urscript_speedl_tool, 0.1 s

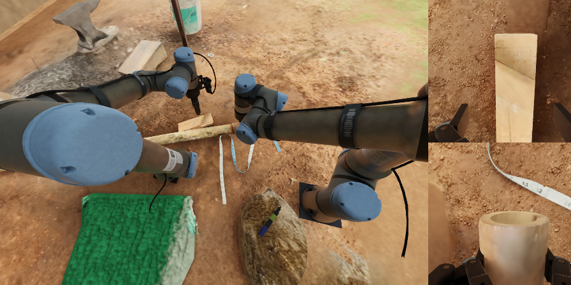R 72 676 405, 3 100 -1, 15 -1 -99, 55. L -178 625 521, -7 100 -2, 28 0 -96, 87. Camera 767, -11 90 43, 99 12 0

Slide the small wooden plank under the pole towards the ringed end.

speedl(in_tool([-0.037, -0.369, 0.050, 0.01, -0.05, -0.19]), a=5) # right
rq_move(211) # right
speedl(in_tool([0.000, 0.000, 0.000, 0.00, 0.00, 0.00]), a=5) # left
rq_move(1) # left
